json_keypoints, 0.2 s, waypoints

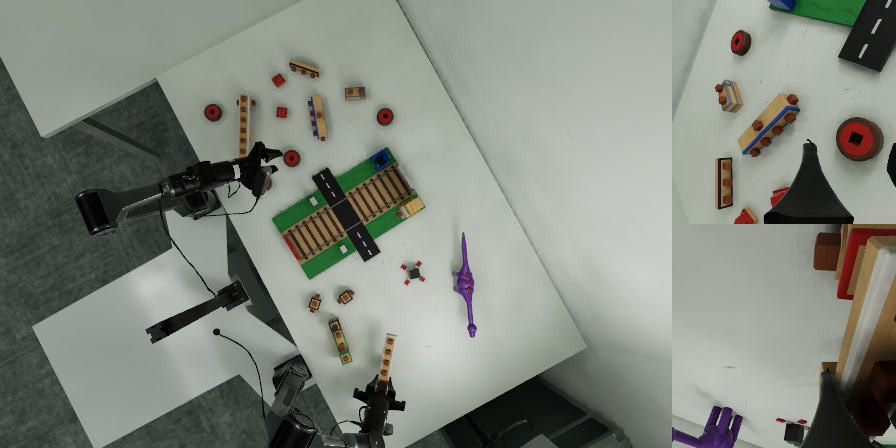R 226 -432 61, 44 28 -85, -75 63 -19, 31. L 255 275 135, 76 -7 -65, -60 -44 -66, 47. Camera 294 -5 1331, 2 4 -100, 88 -47 0
{"right": {"points": [172.9, -465.1, 163.1, 245.4, -447.7, 65.6, 206.8, -415.6, 56.0]}, "left": {"points": [163.8, 283.1, 212.3, 234.8, 260.3, 112.4, 275.3, 289.9, 157.1]}}

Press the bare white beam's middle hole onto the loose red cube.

{"right": {"points": [179.0, -463.5, 161.2, 239.3, -436.0, 60.7, 224.1, -423.5, 57.0]}, "left": {"points": [163.6, 283.0, 212.3, 234.6, 260.3, 112.4, 275.3, 289.9, 157.3]}}
